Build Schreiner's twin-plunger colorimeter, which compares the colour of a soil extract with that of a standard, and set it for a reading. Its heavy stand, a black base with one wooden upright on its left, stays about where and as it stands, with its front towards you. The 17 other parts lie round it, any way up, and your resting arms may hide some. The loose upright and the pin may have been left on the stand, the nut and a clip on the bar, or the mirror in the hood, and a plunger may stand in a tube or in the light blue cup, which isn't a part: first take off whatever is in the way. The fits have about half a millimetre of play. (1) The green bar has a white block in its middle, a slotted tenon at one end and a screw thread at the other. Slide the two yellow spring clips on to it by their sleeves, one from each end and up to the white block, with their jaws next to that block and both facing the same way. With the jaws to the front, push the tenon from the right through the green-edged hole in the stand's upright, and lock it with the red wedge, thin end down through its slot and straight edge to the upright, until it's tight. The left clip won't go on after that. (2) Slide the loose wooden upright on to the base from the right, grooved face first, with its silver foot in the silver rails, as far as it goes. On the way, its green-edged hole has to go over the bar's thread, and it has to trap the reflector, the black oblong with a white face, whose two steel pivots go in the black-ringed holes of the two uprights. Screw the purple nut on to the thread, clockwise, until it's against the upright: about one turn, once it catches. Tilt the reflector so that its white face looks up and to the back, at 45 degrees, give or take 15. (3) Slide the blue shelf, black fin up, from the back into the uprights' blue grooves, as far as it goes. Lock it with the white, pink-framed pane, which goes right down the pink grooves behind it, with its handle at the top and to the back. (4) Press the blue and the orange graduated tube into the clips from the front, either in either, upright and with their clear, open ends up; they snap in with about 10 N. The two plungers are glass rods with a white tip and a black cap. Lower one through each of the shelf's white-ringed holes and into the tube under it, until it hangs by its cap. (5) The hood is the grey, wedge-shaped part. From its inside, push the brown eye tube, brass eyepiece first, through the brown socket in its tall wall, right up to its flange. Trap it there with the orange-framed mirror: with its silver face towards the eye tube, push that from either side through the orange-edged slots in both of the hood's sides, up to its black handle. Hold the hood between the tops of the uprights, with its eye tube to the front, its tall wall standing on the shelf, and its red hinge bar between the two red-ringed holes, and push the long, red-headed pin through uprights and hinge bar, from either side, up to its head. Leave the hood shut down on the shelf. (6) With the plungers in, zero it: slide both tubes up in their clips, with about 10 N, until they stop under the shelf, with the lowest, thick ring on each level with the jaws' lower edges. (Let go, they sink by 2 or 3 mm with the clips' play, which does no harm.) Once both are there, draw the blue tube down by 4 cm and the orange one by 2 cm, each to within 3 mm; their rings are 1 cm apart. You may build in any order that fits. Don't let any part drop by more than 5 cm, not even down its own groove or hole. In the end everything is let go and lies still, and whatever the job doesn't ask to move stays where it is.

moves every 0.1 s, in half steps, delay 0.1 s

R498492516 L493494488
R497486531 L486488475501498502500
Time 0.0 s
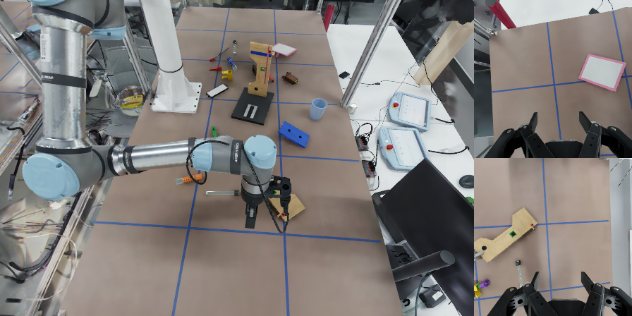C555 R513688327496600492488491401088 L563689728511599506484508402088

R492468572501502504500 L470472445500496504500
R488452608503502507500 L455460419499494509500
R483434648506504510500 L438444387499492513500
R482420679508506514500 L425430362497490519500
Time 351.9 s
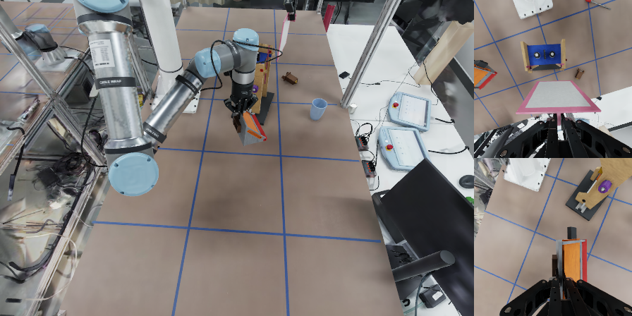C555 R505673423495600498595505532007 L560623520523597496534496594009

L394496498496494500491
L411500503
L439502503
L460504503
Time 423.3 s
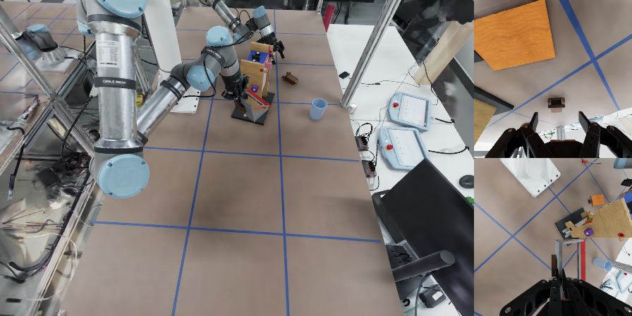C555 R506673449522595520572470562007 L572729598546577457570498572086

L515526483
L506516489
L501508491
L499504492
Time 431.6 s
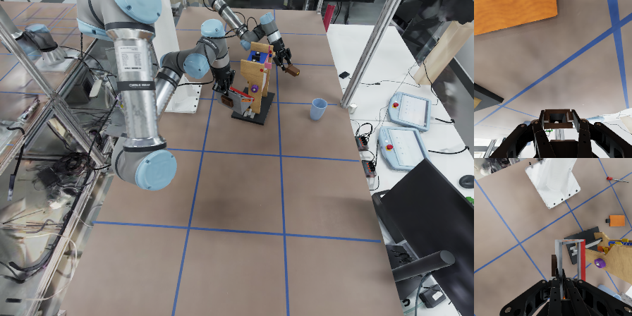C555 R490680466511598514556483581007 L583732589548576456568499573060

R402532601482452514493
R413528590485462510493
R430522573490472508493
R445520558493482505493
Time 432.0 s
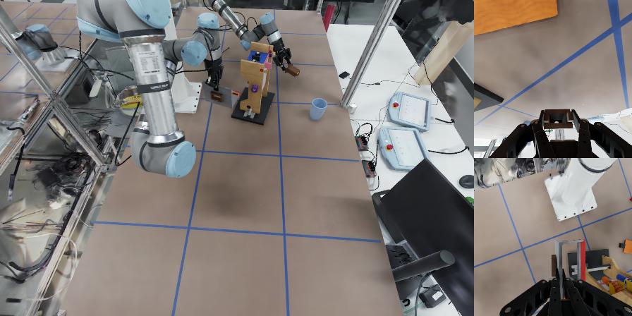C555 R478684479503600507538493592007 L583732588548576456568499573060

R463514538495488504493
R477510524496494501493
R488506513
R494502507
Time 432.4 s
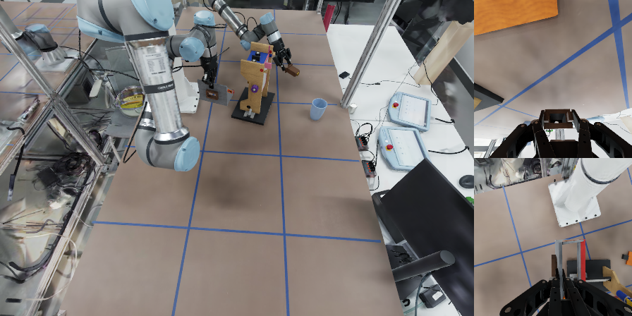C555 R473685484501600505533495594007 L583732588548576456568499573060

hold
hold
hold
hold
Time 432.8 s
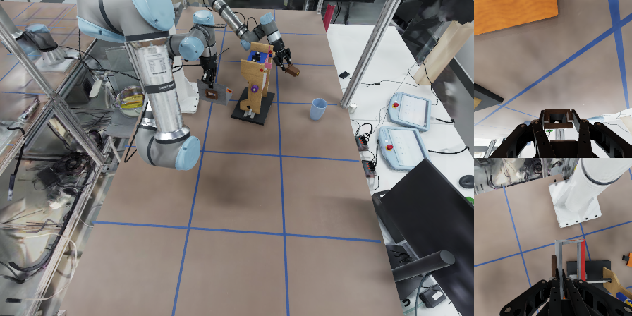C555 R472686485501600504532496595007 L583732588548576456568499573060

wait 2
L486496491
L474494482500502500490
L440482463500506500490
L411472449500510500490
L372458443500522500490
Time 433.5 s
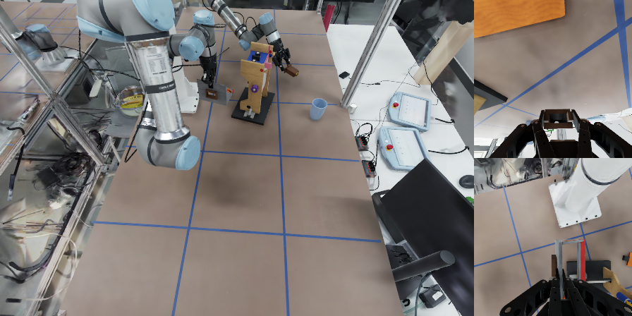C555 R472686485501600504532496595007 L580731586547576455569500572060

L344446441500530500490
L324436457497544499490
L315432471497556499490
L315430482496568500490
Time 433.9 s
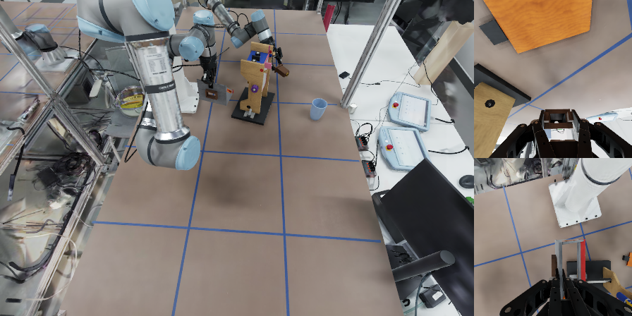C555 R472686485501600504532496595007 L563725579542576450577500564060

L316430486496576500490
L318430474494580500490
L321430460493582498490
L328432439493578498490
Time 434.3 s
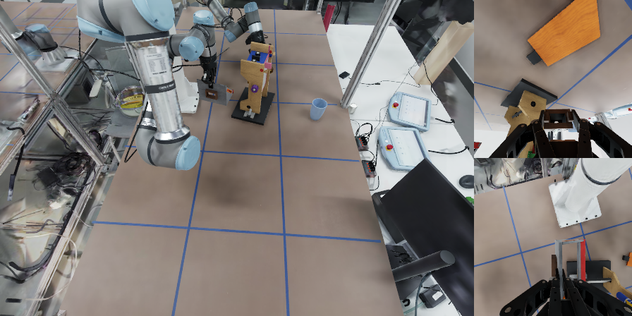C555 R472686485501600504532496595007 L541716576525575438592501538060

L331432420493576498490
L337436396496570500490
L342440377496564500490
L350444359496558500490
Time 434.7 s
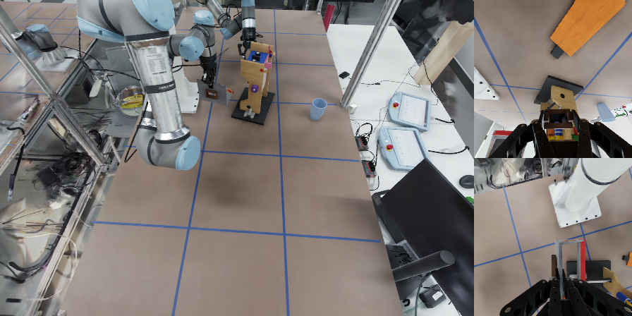C555 R472686485501600504532496595007 L521708567504573432600501508060

L357448348496552500490
L367454342496544500490
L376458338497538499490
L387466332497534499490
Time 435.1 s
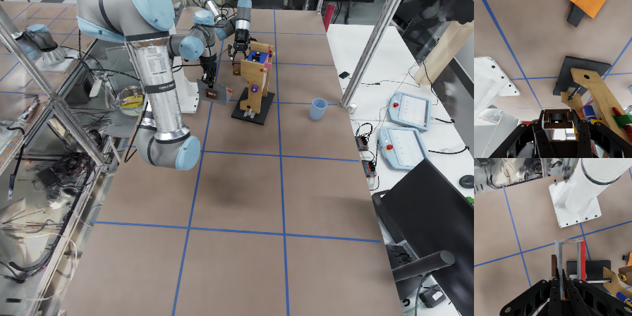C555 R472686485501600504532496595007 L503702549489572431599501485060

L393470325497530499490
L405478329498524501490
L418486334498520501490
L435492356500514500490
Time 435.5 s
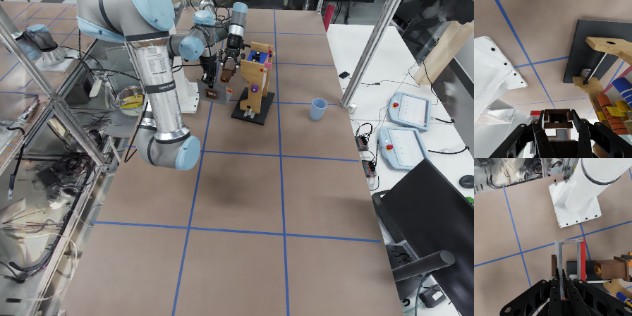C555 R472686485501600504532496595007 L491698529481571432596501473060

L447496375500510500490
L460498402500506500490
L469500422
L480500448
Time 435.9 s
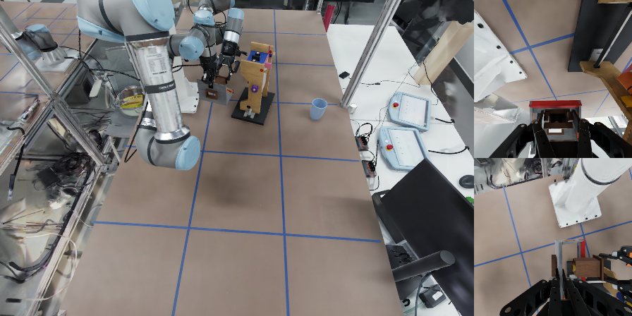C555 R472686485501600504532496595007 L484697513477571433595501468060

L489502466
L495502481
L496502491
L499502496
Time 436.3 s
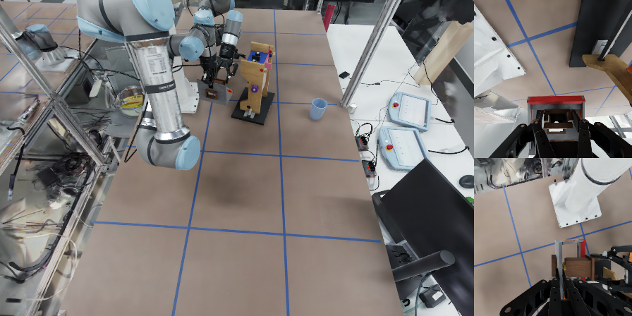C555 R472686485501600504532496595007 L482697508477571433595501468060

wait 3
L498498501497498499490
L496496501
L496496501
L496496501
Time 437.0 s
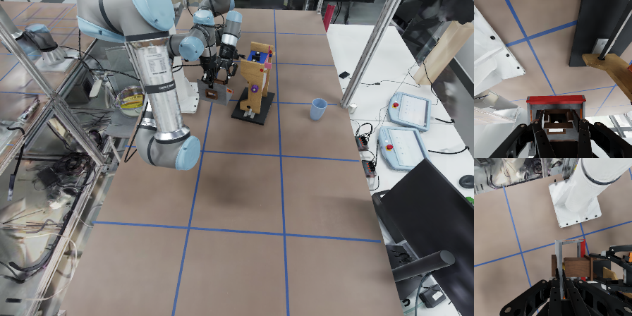C555 R472686485501600504532496595007 L481697508477571433595500468060

hold
hold
hold
hold
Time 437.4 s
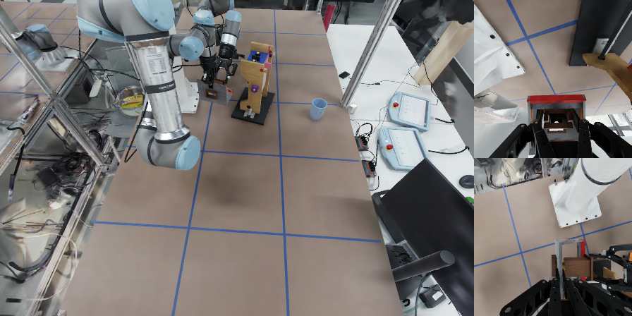C555 R472686485501600504532496595007 L481697508478570432595500469060

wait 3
L501500497
L500500496
L500500494
L499500492501498502490
L499500492
L497500493
L497500493
L497500493
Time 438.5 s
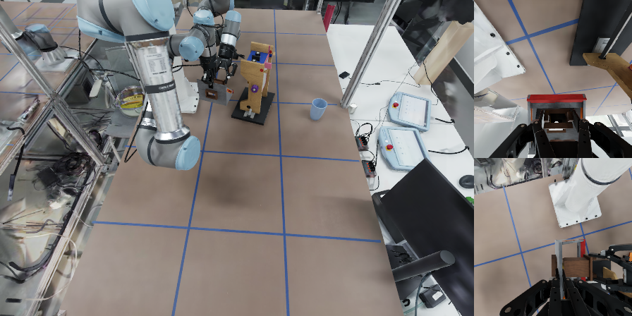C555 R472686485501600504532496595007 L481697507478570432595500469060

L499500492
L498500490
L498500490
L498500490
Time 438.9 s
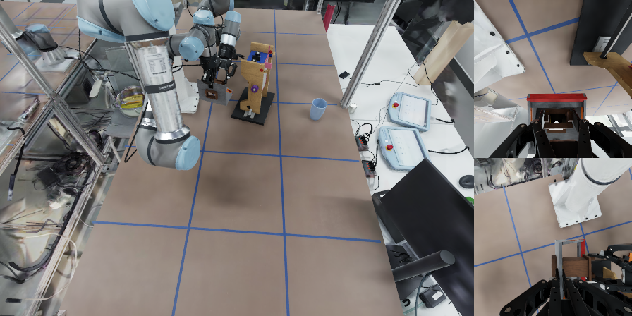C555 R472686485501600504532496595007 L481697506478570432595501469060

L499500492
L497502493
L497502493
L496502491
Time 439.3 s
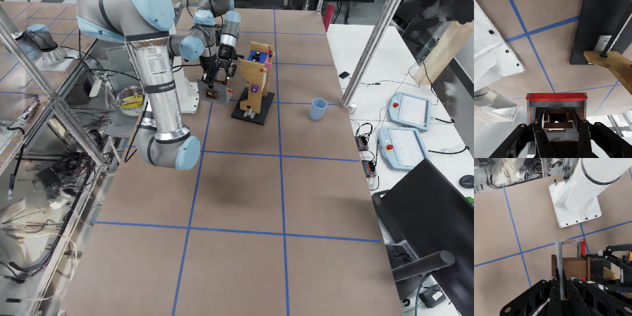C555 R472686485501600504532496595007 L480697505478570432595501469060

L498500490
L498500490
L498500490
L499500492
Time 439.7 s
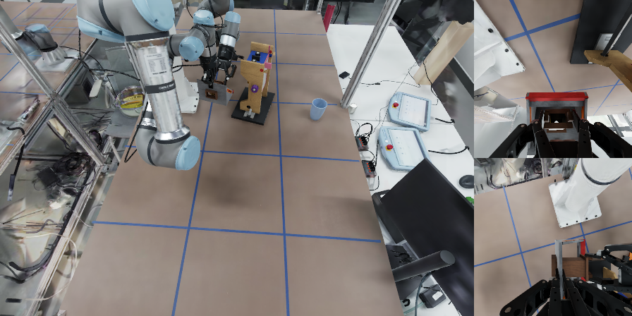C555 R472686485501600504532496595007 L480697505478570432595501469060

L499500492
L496500491
L496500491
L496500491
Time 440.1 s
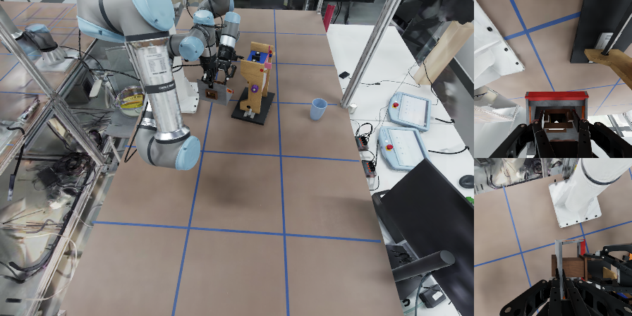C555 R472686485501600504532496595007 L480697504478570432595501469060

L498500490
L499500492
L500500494
L500500496
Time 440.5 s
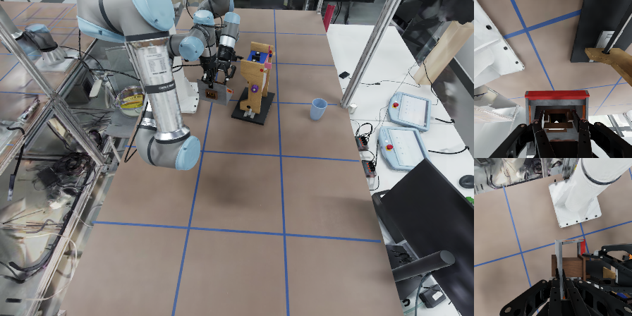C555 R472686485501600504532496595007 L479697503478570432595501469060

L500500500
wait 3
L502500506
L504500509
L506500515
L507500519
L508500514
L506500510
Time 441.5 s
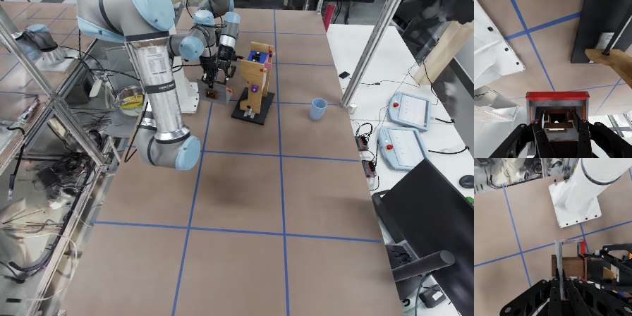C555 R472686485501600504532496595007 L480697504478570432595501469060

L505500507
L503498503
L503498503
hold
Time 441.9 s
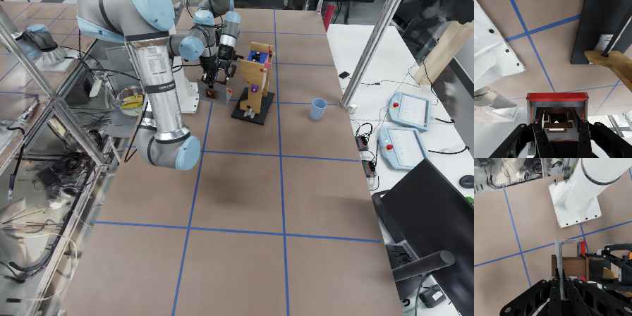C555 R472686485501600504532496595007 L480697505478570432595501469060

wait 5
L499500496
L498500494
L497500493
L496500491
L496502491
L494502491
L494502490
